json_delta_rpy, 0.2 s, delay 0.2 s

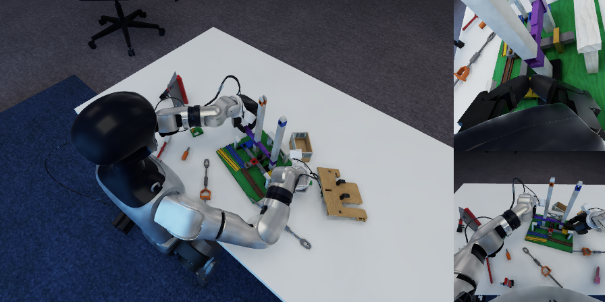R 334 -160 42, -15 83 -54, 87 -16 -47, 0, tips -11 82 124, -10 90 123, -49 43 59. L 399 9 65, -13 -14 -98, 95 -29 -9, 15, tips 6 71 125, 7 92 131, 46 40 57. Camera -106 -358 794, 43 39 -81, 67 -74 0

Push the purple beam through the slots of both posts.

{"right": {"position": {"x": 1.6, "y": 3.5, "z": -0.8}}, "left": {"grip": 0.00}}
